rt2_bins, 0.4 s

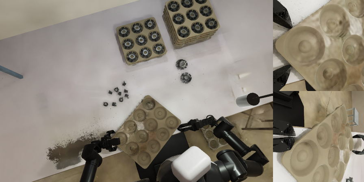R 217 -140 17, 2 82 -58, 100 -3 -1, 1. L 291 342 8, -5 -40 -92, -99 15 -1, 92. Camera 334 166 1464, 18 -6 -98, -31 -95 0

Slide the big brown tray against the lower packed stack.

0 132 122 127 126 131 127 251 131 132 129 131 126 133 0
